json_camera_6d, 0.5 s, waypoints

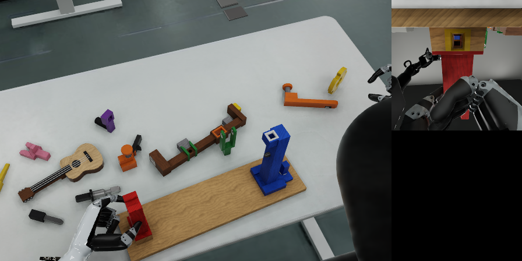R 357 -85 860, -98 -11 17, 17 -91 39, 28, tips -46 123 178, -51 174 197, -52 124 145, -72 130 134, -91 136 124. L -119 160 812, 91 -39 15, -41 -74 53, 37, tips 51 108 186, 55 181 196, 55 125 144, 76 130 135, 96 133 126. Camera 858, 0 -58 -82
{"right": {"position": [0.357, -0.085, 0.860], "rotation": [-0.114, -0.412, -0.904, 0.166, -0.905, 0.391], "gripper": 0.028, "thumb": [-0.046, 0.123, 0.178], "index": [-0.051, 0.174, 0.197], "middle": [-0.052, 0.124, 0.145], "ring": [-0.072, 0.130, 0.134], "little": [-0.091, 0.136, 0.124]}, "left": {"position": [-0.119, 0.160, 0.812], "rotation": [0.095, 0.539, 0.837, -0.411, -0.744, 0.526], "gripper": 0.037, "thumb": [0.051, 0.108, 0.186], "index": [0.055, 0.181, 0.196], "middle": [0.055, 0.125, 0.144], "ring": [0.076, 0.130, 0.135], "little": [0.096, 0.133, 0.126]}}

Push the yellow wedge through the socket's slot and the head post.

{"right": {"position": [0.357, -0.085, 0.860], "rotation": [-0.114, -0.412, -0.904, 0.166, -0.905, 0.392], "gripper": 0.032, "thumb": [-0.046, 0.124, 0.178], "index": [-0.051, 0.174, 0.197], "middle": [-0.052, 0.124, 0.145], "ring": [-0.072, 0.130, 0.134], "little": [-0.091, 0.136, 0.124]}, "left": {"position": [-0.120, 0.162, 0.813], "rotation": [0.093, 0.543, 0.834, -0.411, -0.743, 0.529], "gripper": 0.056, "thumb": [0.051, 0.105, 0.186], "index": [0.054, 0.187, 0.196], "middle": [0.055, 0.125, 0.144], "ring": [0.076, 0.130, 0.135], "little": [0.096, 0.133, 0.126]}}
